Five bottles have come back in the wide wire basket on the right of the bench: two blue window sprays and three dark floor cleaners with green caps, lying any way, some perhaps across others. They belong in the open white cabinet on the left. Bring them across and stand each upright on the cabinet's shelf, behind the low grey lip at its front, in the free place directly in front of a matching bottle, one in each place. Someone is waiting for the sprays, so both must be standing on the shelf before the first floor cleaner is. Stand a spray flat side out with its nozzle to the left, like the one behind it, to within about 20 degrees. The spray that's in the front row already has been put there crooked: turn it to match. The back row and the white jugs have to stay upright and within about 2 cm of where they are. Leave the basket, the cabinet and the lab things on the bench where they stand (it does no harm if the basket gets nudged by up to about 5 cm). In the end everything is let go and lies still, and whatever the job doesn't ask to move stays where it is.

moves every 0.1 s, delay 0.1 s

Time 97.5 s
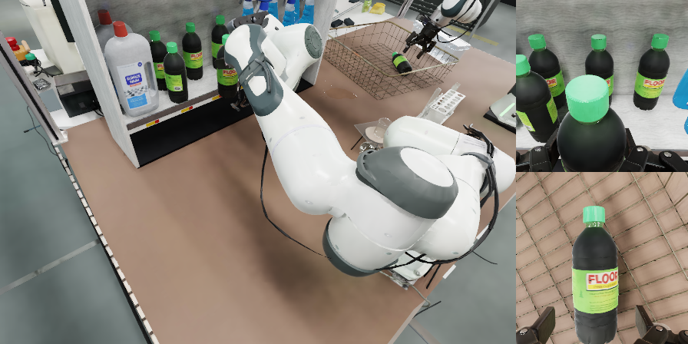C549 R715671616473596499596527503088e786529550 L481612457442550565574499567065e549585303

R497503502
hold
hold
hold
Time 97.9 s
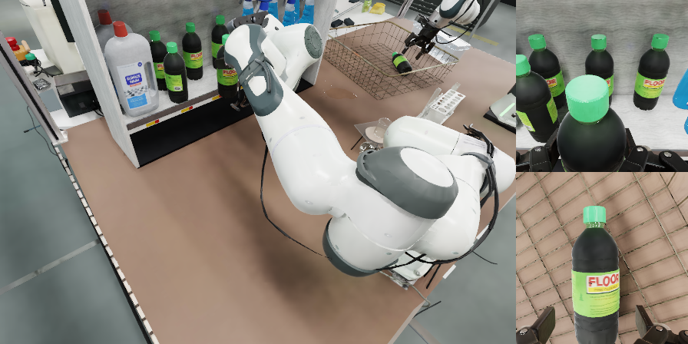C549 R714672616473596500596527503088e784530551 L481612457442550565574499567065e548585304

hold
R496509500500501500500 L496501505499499500490
R494518500 L491502511499499499490
R492524501 L484503521
R492522502 L480504527499500498490
R493519501 L478503527
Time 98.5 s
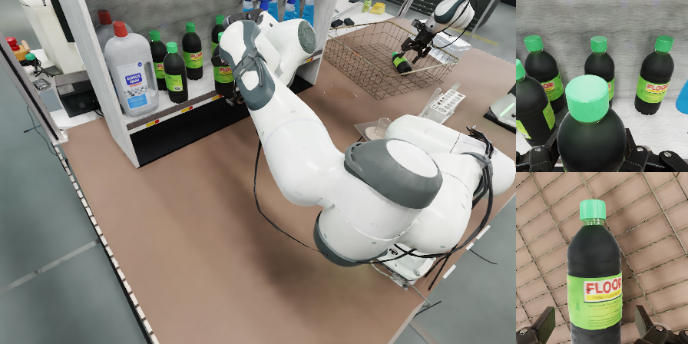C549 R712680616473596500596527502088e780533555 L476613463443552564574499567065e544585310

R494519500 L478501525
R495516501 L478500523
R496511502 L478502523
R498504501499500500460 L481505521
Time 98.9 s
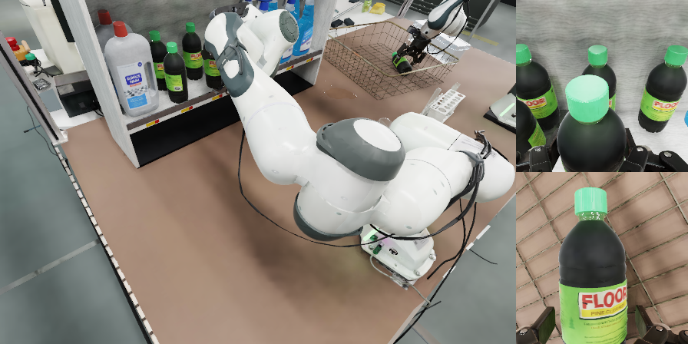C549 R710686616473596500596527502088e776537559 L468613472443552563574499568065e537586319

R499502501499500500460 L485509519
R499500501500499500460 L490515511
R500500501500500500460 L494518506
R501501500500500500460 L498517502
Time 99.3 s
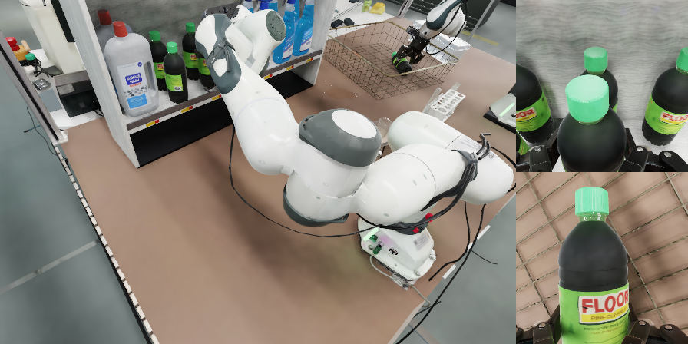C549 R710687616473596499596527502067e776537559 L462619478443553563574499567065e533588326

R501501500500500500460 L499514501e499498502
R501492500500500500460 L499508501e500493503
R501483500 L499508500
R500469500 L499508500499499500514
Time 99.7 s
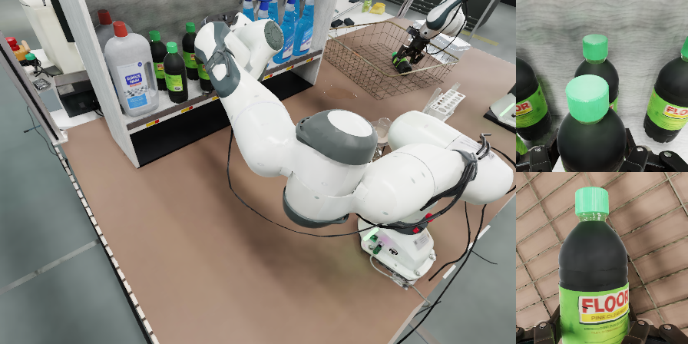C549 R710685616473596499596527502066e777536558 L462622478443552564574498567065e533589326

R499461500 L499508500499499500514
R500462499 L499508500499499500514
R500465499 L499506500500500500507
R496468497501498502490 L504504495
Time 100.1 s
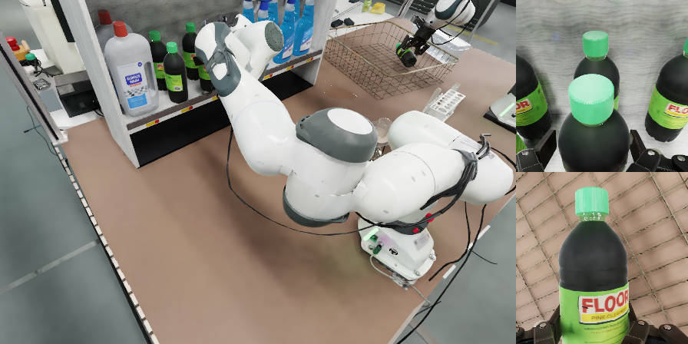C549 R710671616473596499596527502066e783530550 L462623478443552564574498567080e534588326

R492469494502496504490 L509504490e506493490
R489475490503494506490 L518502480e511490479
R485478487504493508490 L523500473
R479482485505491510490 L526500470
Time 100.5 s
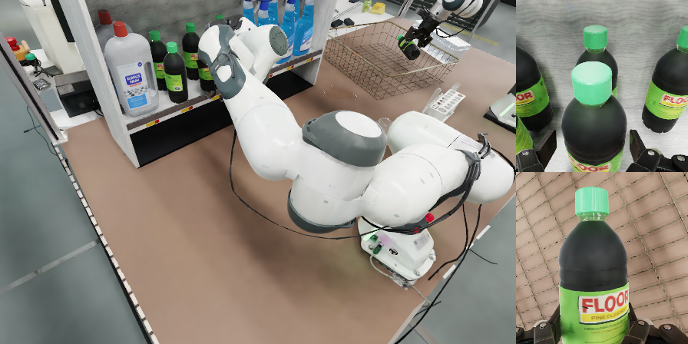C549 R705661613466594500593534511066e787527545 L468622472443552564574498567080e537586320

R477484484506490512490 L525501471
R475486482506489513490 L524501476
R475486482507489513490 L525500480
R474486482507488513490 L527500489499500500509
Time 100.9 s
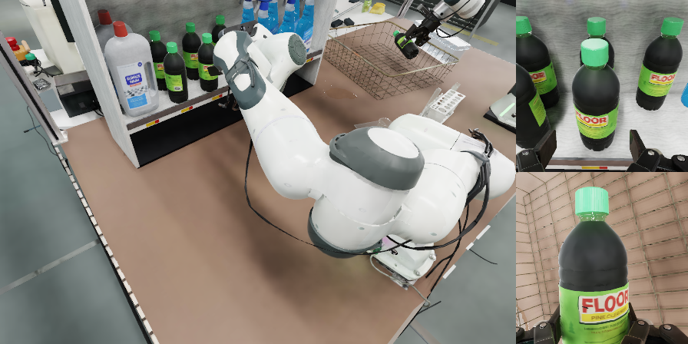C549 R696656605451587501583547529066e788525541 L478621463443552564574498567080e543584310

R474486482507488513490 L528500497499502500509
R473485483506489514490 L529499507499503500506
R473485483506489514490 L529499512499503500500
R473484482507488514490 L530498514499503500500e497501504
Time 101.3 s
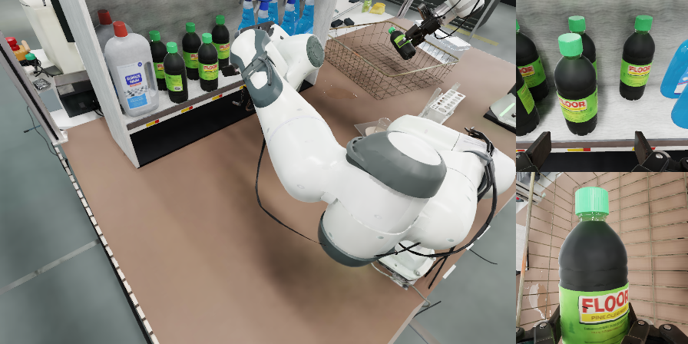C549 R687652598438578499569556546066e788525540 L488620464446551567577499564089e546582307

R473485482507488514490 L530499514499503500500e496501505
R473485482506488514490 L529499514500503499500
R473485483506489513490 L529499514500503499500
R473486483506489513490 L529498514499503500500
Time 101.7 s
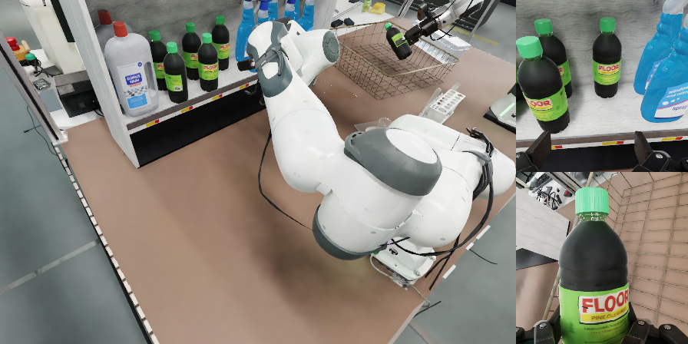C549 R676647589424564492546562563066e787526540 L502618471450551570581498559089e544582310

R473485482507488513490 L530499514499503500500
R473485481506488514490 L530499514499503500500
R474485483506489513490 L529498514499503500500
R473486482506489513490 L529498514499503500500
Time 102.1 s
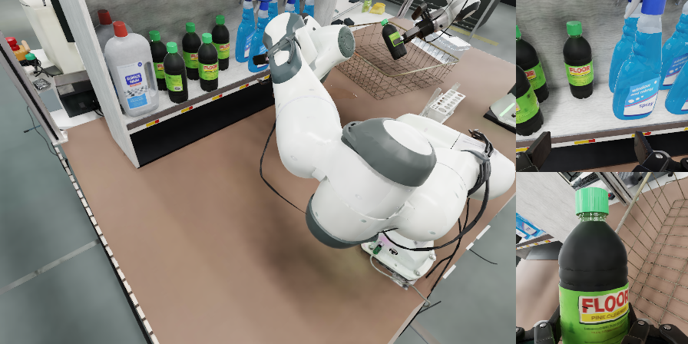C549 R665643581415551483522562575066e785527542 L515616477454551573584499554089e542580313

R473486482506488513490 L530499514499503500500e493499512
R473485482506488514490 L530499514500503499500e493500512
R474485482506488514490 L530499514500503499500
R474485482506489513490 L529498514499503500500
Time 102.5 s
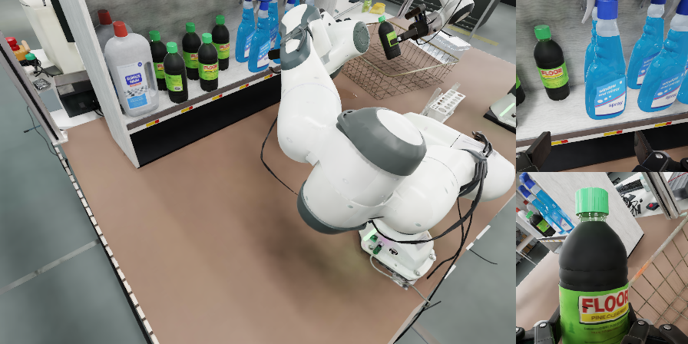C549 R655638573411537472497556583066e781529545 L527614484458551576587498549089e540579319

R474485481506488513490 L529499514499503500500
R474485481506488513490 L530498514499503500500
R474485482506488513490 L529499514499503500500
R475486482506488513490 L529499514499503500500
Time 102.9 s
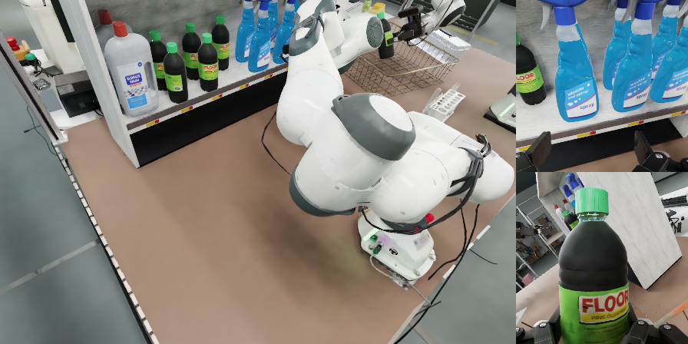C549 R645634564412524459473545585066e775533549 L540612490462551578590499544089e537578325

R474485480506487513490 L529499514499503500500e492499520
R475485481505488512490 L529499514499503500500e492500520
R475486483505488512490 L529498514500503500500
R477486483505489512490 L529498515500503500500
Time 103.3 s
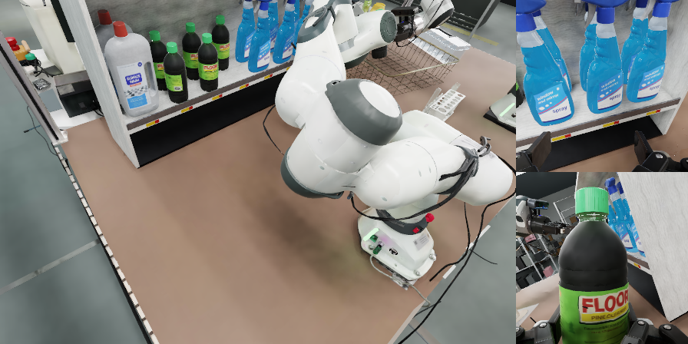C549 R635629556417513446452531582066e769539553 L553610496467551580592499539089e534576333

R478487483505489511490 L528498515500503500500
R481488485505490510490 L528498515499503500500
R481486485504490509490 L529499515499503500500
R484488488504492508490 L528498515499503500500
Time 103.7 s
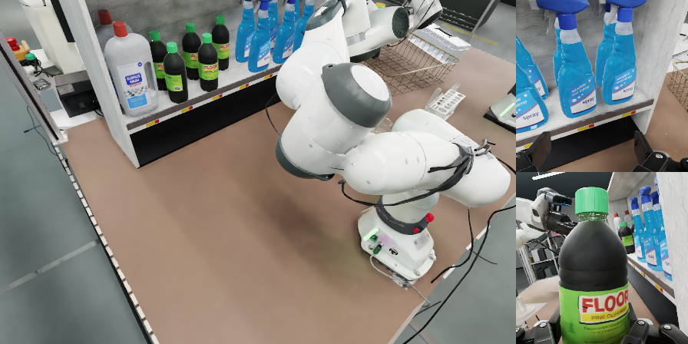C549 R628626550423507436438519576066e763544556 L563609501471550581594499534089e533575341

R485490489503492508490 L529498515499503500500
R487490489503493507490e491513508 L528498515499503500500
R487490490503493507490 L529498515500503500500
R489491492502494506490 L529499515500503500500
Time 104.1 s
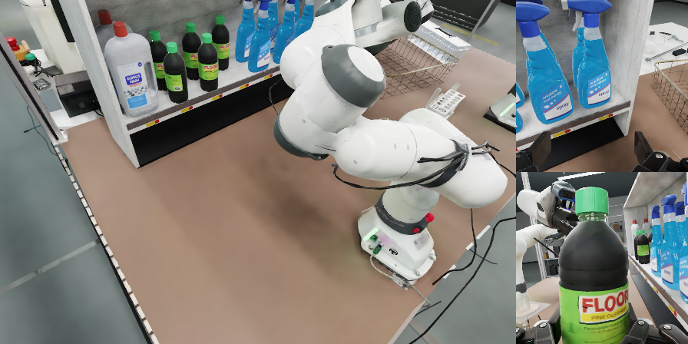C549 R622624545430503428429507570066e758550559 L578606509476550583596499528089e532572353

R491491493501495505490 L528499515499503500500
R492493494501496504490 L528499516499503500500
R493492494502496504490 L529499516499503500500
R496492496501497503490 L529499515500503501500
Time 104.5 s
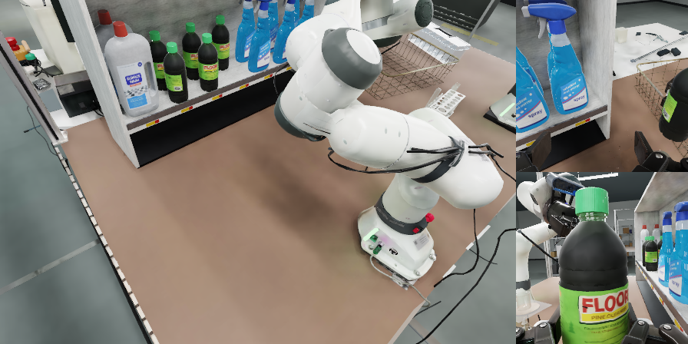C549 R619623543434501425425502566066e756553560 L588605514480550584597499523089e533570362

R498495498 L528499515500503501500e504500528
R501496500 L527499515500503500500e504501527
R500495500 L527500516499503500500
R500494499 L525500515499503500500
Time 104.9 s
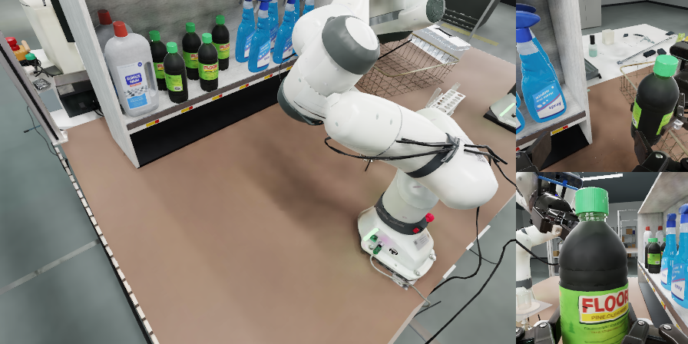C549 R618623542435501424424500565066e755554560 L602603521486550585599499517089e535569374

R500494499 L524499513499502501500
R500496500 L522499512500502501500
L521500511500502500500
L518501510499502500500
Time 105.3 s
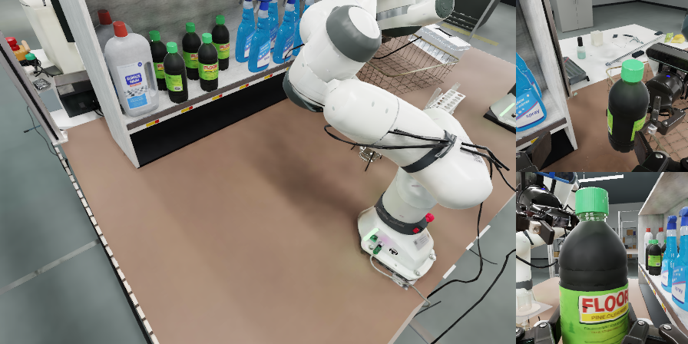C549 R618621542435500424424500565066e755554560 L612601526489550586599499513089e538568382

L515501509
L513501508499502501500
L511501507
L508502505
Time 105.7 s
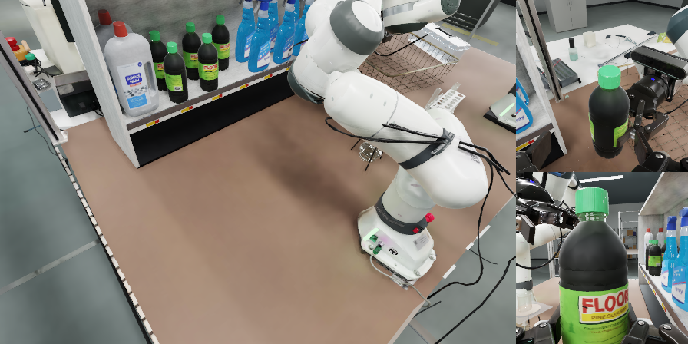C549 R618621542435500424424500565066e755554560 L618600529491550586599500510089e541568388

L507502504500501500500
L506502503e502502506
L505503504
L505502504
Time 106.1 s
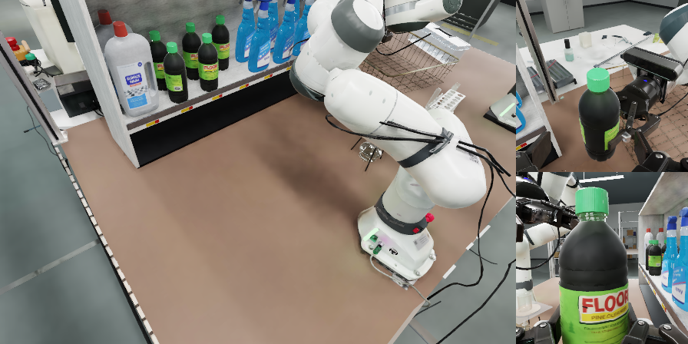C549 R618621542435500424424500565066e755554560 L621600530492550586600500509089e542568390

L506502504
L505502503500501501500
L502503502
L499503501
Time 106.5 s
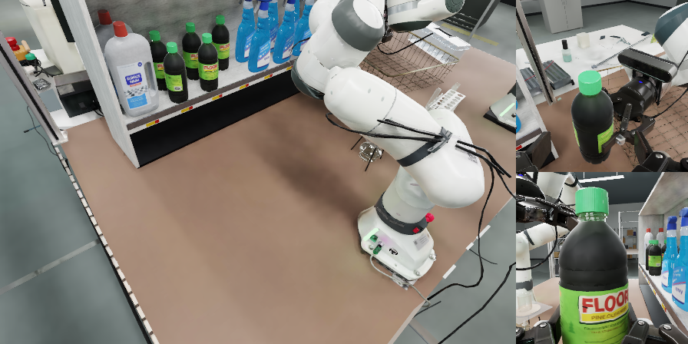C549 R618621542435500424424500565066e755554560 L623600531493550586600500508089e542568392

L499502500
L500502500
L500502500
hold
hold
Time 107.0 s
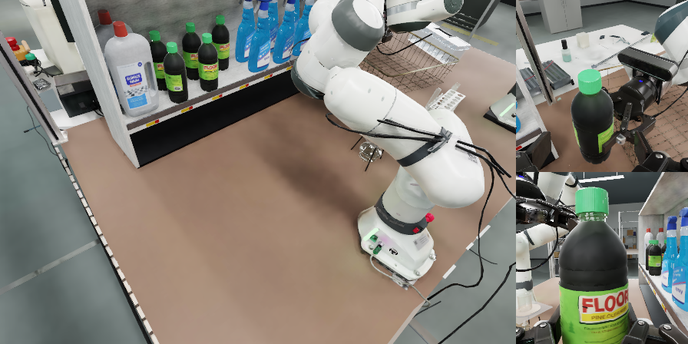C549 R618621542435500424424500565066e755554560 L623600532493550586600500508089e542568392

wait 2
L499503505
L498505509499499499500
L496510519
L496512524
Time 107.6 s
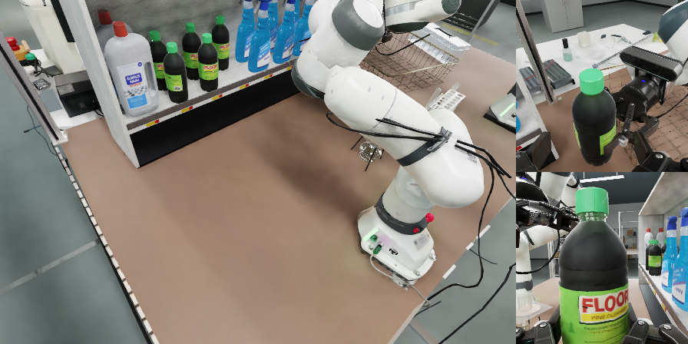C549 R618621542435500424424500565066e755554560 L622602535492551586600500509089e543569394

L497515526
L498514525
L498512523
L498512522
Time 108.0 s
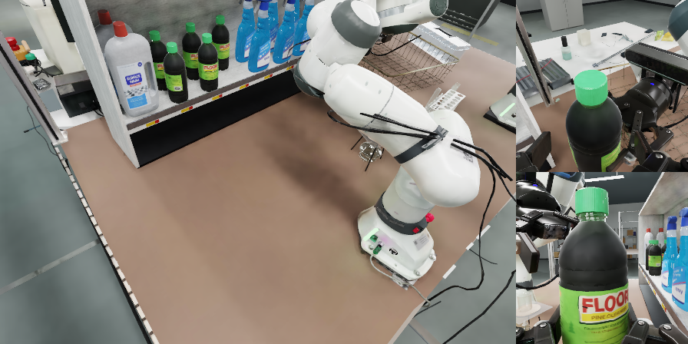C549 R618621542435500424424500565066e755554560 L620608545492551586600500509089e545573400

L499510516
L500507512
L500502506499501500460
L500500502499501500460
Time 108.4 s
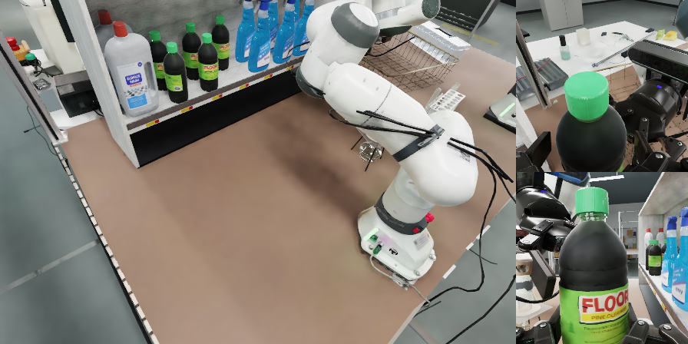C549 R618621542435500424424500565066e755554560 L620611550492551586600500509085e547575404

L500500500499500499460
L500501500500500499460
L500501500500500499460
L500500500500500500460
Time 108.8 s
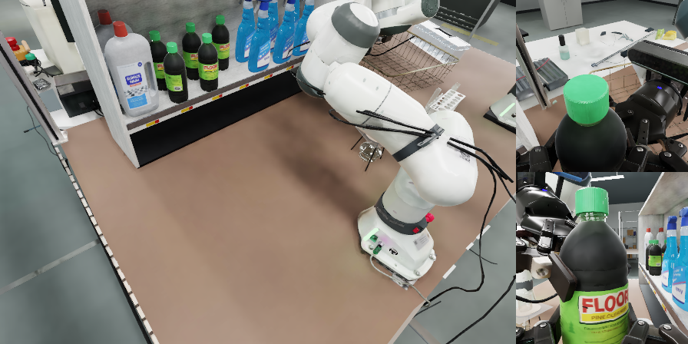C549 R618621542435500424424500565066e755554560 L620611550493551586600500509065e547575404

R500499500500500500522 L500500500500500500460
R501499500500500500522
R501500500500500500522
R501503501501500499516
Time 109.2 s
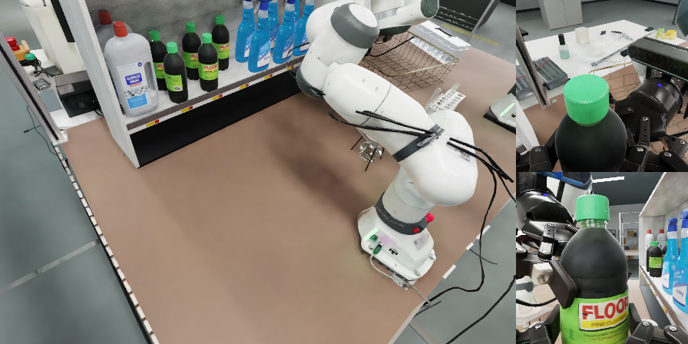C549 R618620542435499424424500565081e756554560 L620612550493552585600499509065e547575404

R505506505500500499507 L494495497
R509503510 L489497493500498500490
R517501519 L478500486500497500490
R522500524 L474500482500496500490
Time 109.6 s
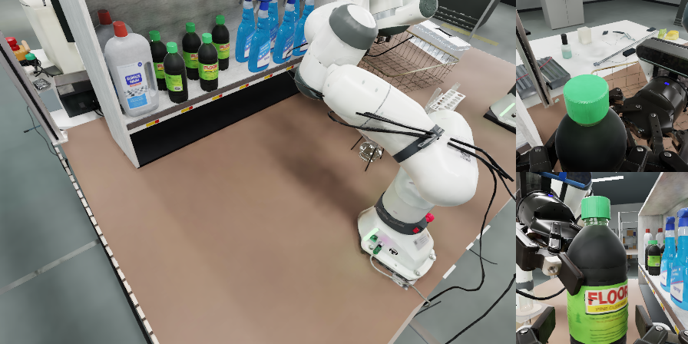C549 R621621546435500424424501565088e757553562 L616612548491552585599499511065e545575401

R524500525 L471499480500496500490
R524501524 L471499480500496501490
R523502523 L472499481500496500490
R523501524 L472499481500495500490
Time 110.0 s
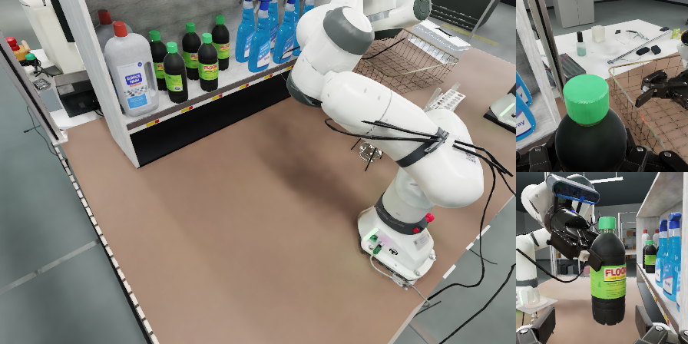C549 R629621556435500424424501565088e761551564 L605612541487552585599499516065e540574393

R518500518 L472499481500496500490
R514501512 L472500480500496500490e489502475
R506501504 L472500481500496500490e489504475
R503501501 L472500481500496500490
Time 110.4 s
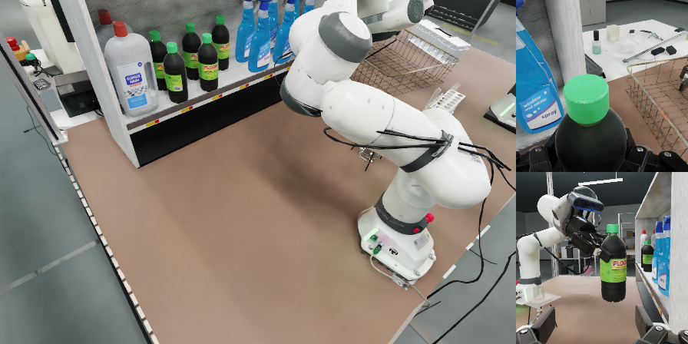C549 R636621563435500424424501565088e763551566 L593612533481552584597499522065e536573383

L473499482501496500490
L473498481501496500490
L472499481501496500490
L472500481500496500490
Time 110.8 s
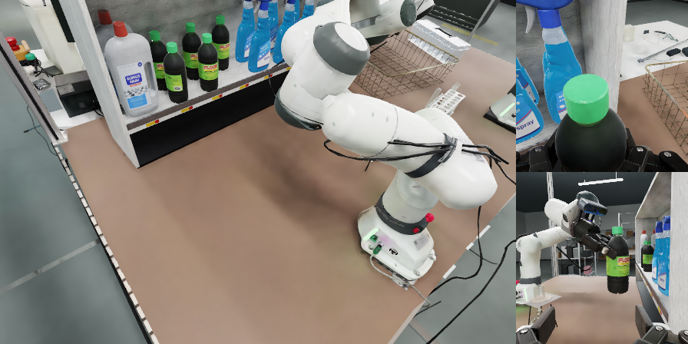C549 R636621563435500424424500565088e764550567 L581612526476551582596499528065e533574372

L473499482500496500490
L473499482500496500490
L473499481500496500490
L472500481500497500490
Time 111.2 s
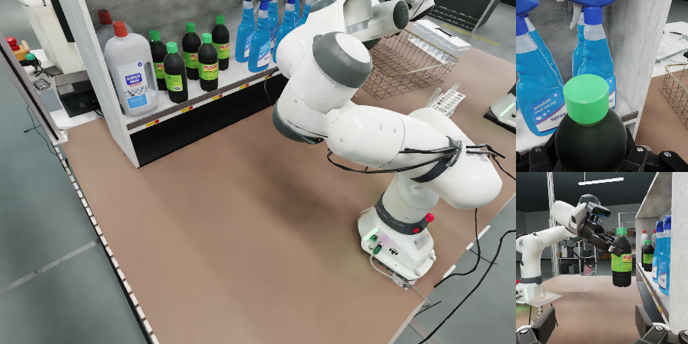C549 R636621563435500424424500565088e764550566 L569612519470551581594500535065e531574362

L473499481501497500490
L473499481501496500490
L473499481500496500490
L474499482500496500490
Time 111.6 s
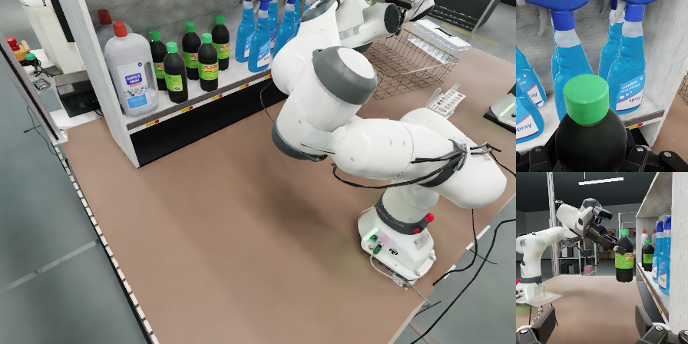C549 R636621563435500424424500565088e764550566 L557612511465551579592500540065e531575351

L473499482500497500490e500510477
L473500482500497500490e500511476
L472499482501496500490
L472499482501496500490
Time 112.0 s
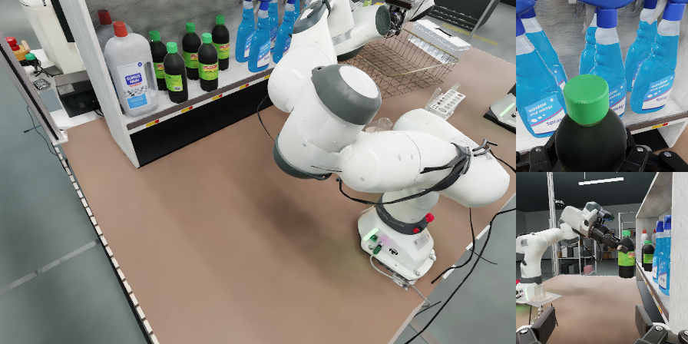C549 R636621563435500424424500565088e764550566 L543612502460551576588500547065e532578340

L475499482501497500490
L474499482500497500490
L472500482500496500490
L473500483500496500490
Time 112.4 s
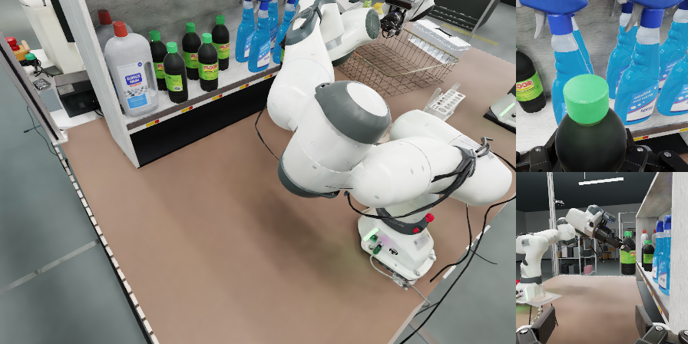C549 R636621563435500424424500565088e764550566 L533612496456551574586500551065e533580332

L475500484500497500490
L475500483500497500490
L477500484501497500490
L478500485501497500490
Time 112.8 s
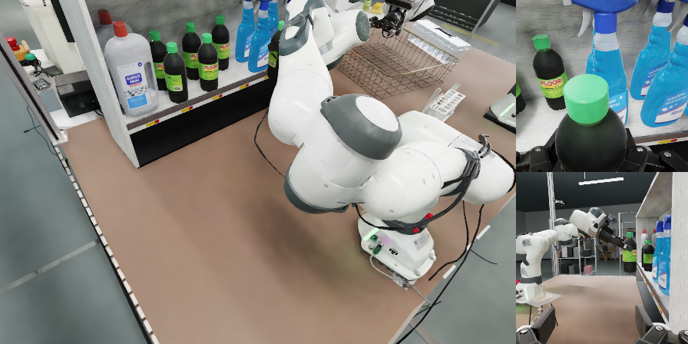C549 R636621563435500424424500565088e764550566 L520612488451551571582500557065e536581325

L480500487500498500490
L480499488500498500490
L483499490501498499490
L486500491501498499490
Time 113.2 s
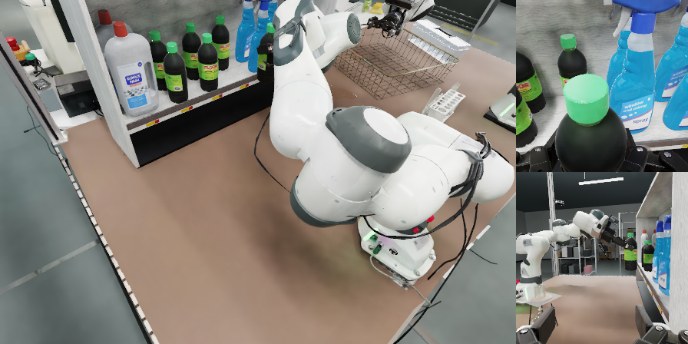C549 R636621563435500424424500565088e764550566 L511612482448550569580500560065e538582320

L488501492
L489499493500499500490
L491499495
L494499497
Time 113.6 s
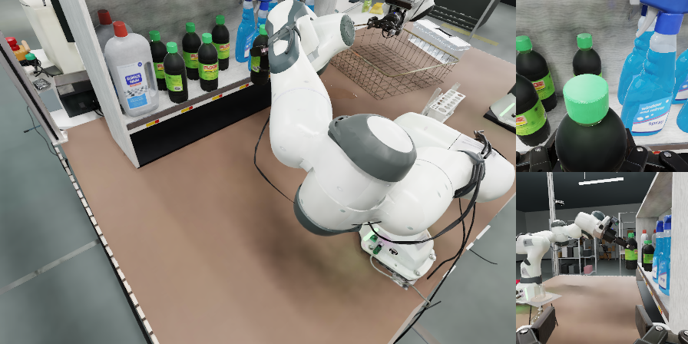C549 R636621563435500424424500565088e764550566 L506612479446550568578500562065e539583317

L495499498500499500490
L495500497
L495500496
L495499496
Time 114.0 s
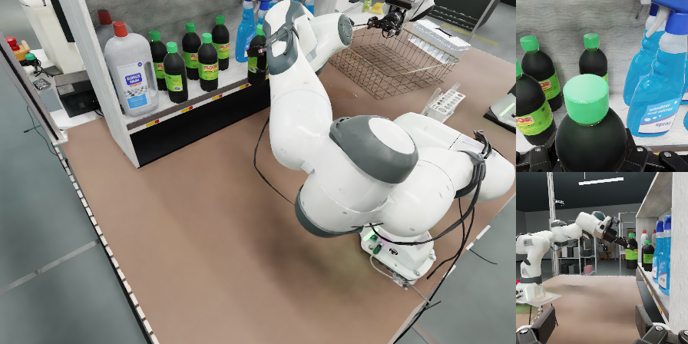C549 R636621563435500424424500565088e764550566 L504612478445551567577501563065e540583316

L495499497
L498500499
hold
hold
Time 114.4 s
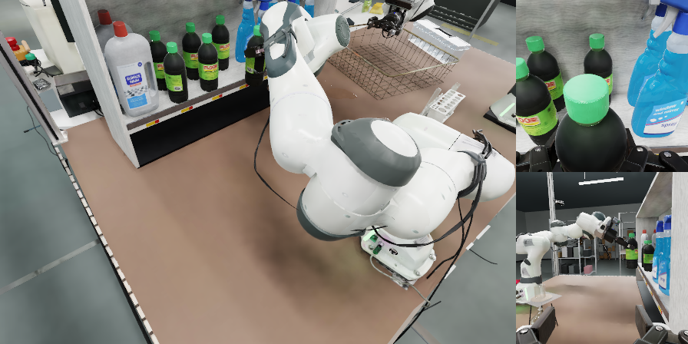C549 R636621563435500424424500565088e764550566 L503612477445550567578500563065e540583316

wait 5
L497501506500499499490
L493503512499499498490
L486504521
L482504526499499499490
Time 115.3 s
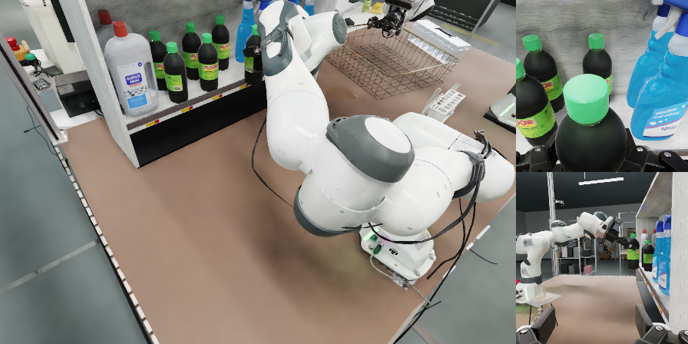C549 R636621563435500424424500565088e764550566 L501613480446552566577499563065e538583319

L479502526
L479501525
L478500524
L478500524
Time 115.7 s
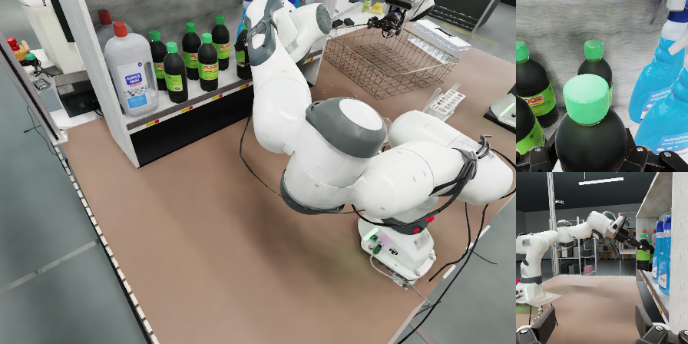C549 R636621563435500424424500565088e764550566 L493614490446553565577499564065e533584330

L481504522
L485508519
L491515511
L494518505
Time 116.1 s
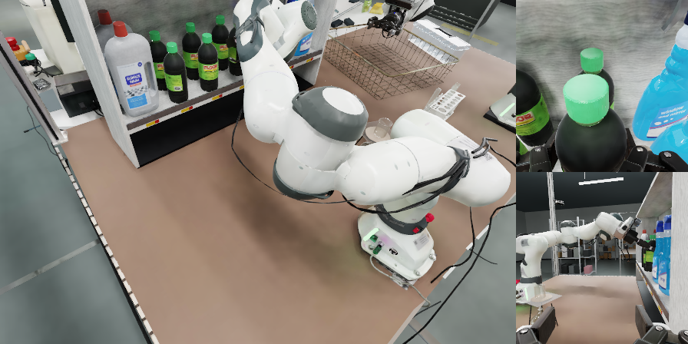C549 R636621563435500424424500565088e764550566 L486618499446553565577499564065e530587338

L497516501
L498513500
L499507501e501494501
L500507500e501492501
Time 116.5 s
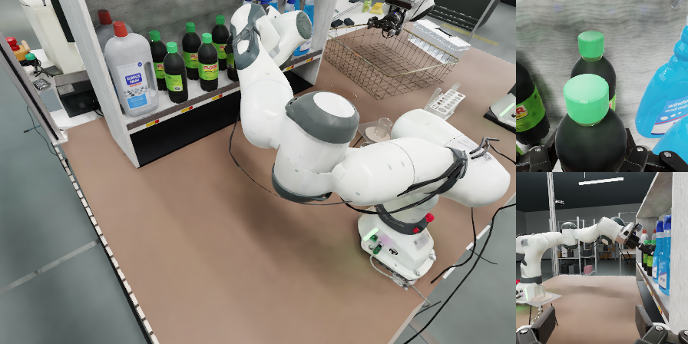C549 R636621563435500424424500565088e764550566 L485622499446552566577499564065e529589340

L500507500499500500514
L500507499499500499514
L500507499499500499514
L500505499500500499507
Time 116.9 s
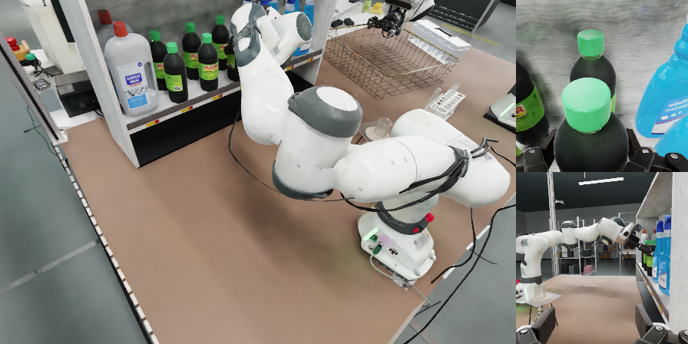C549 R636621563435500424424500565088e764550566 L485623500446552566577499564076e529587340

L504503495
L508503490
L515502480
L519500473
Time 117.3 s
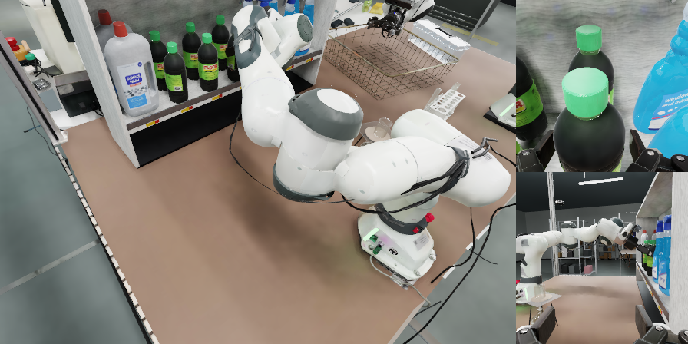C549 R636621563435500424424500565088e764550566 L488624497447553566577498563079e530587336

L521500470
L519500473
L512501483
L510501487
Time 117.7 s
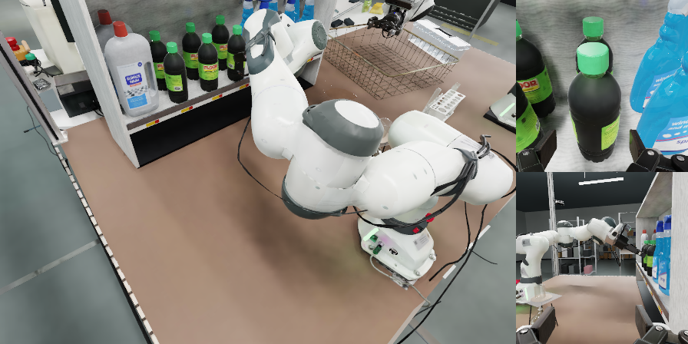C549 R636621563435500424424500565088e764550566 L495623488447552566577498563079e534585327

L509502488
L510502486
L507501487
L506501491
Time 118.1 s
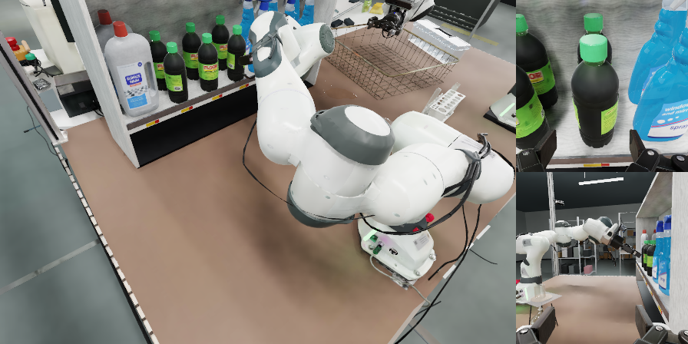C549 R636621563435500424424500565088e764550566 L498622483447552566577498563079e536584323

L504502495
L503502495
L504502493
L505502492
